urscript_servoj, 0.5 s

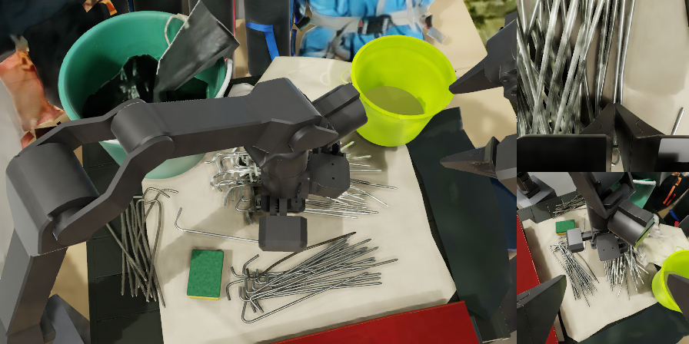R joints -1 63 74 -59 -4 -4, 123 -130 283, 25 62 -75, 93 -38 0, 86. L joints -2 121 87 -54 0 36, 176 32 17, 1 -3 -100, -99 17 -2, 0. Camera -149 113 768, 45 -6 -89, -14 -99 0
servoj([-0.0214, 1.0990, 1.2943, -1.0379, -0.0676, -0.0718]) # right
rq_move(0) # right
servoj([-0.0279, 2.1159, 1.5157, -0.9417, -0.0040, 0.6228]) # left
rq_move(255) # left

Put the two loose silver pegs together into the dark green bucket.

servoj([-0.0647, 2.0837, 1.4619, -0.9327, -0.0058, 0.5828]) # left
